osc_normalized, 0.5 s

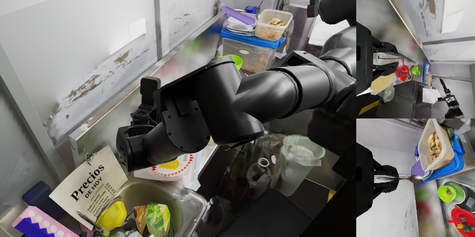R 500 -250 401, 90 10 -43, -10 99 1, 10. L 390 352 202, 54 -79 -28, -82 -57 0, 24. Camera -159 757 740, 57 -46 -68, -62 -78 0

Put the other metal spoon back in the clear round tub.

[-0.063, 0.448, -0.084, 0.019, -0.064, 0.359, 1.00, -0.249, 0.344, 0.180, 0.120, 0.080, -0.003, 0.50]
